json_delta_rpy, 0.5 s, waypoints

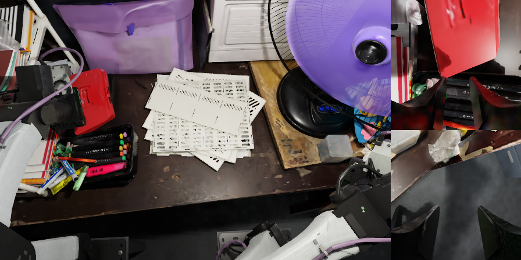R 101 -470 194, 35 -65 -68, -54 -73 42, 54. L 352 253 142, 53 5 -85, 9 -100 0, 32. Camera 29 -64 821, 37 -2 -93, -5 -100 0

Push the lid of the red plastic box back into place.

{"right": {"position": {"x": 0.3, "y": 0.0, "z": -0.1}, "grip": 0.63}, "left": {"position": {"x": 82.8, "y": 4.5, "z": 0.7}, "rotation": {"roll": 1.3, "pitch": -11.2, "yaw": 5.5}, "grip": 0.53}}
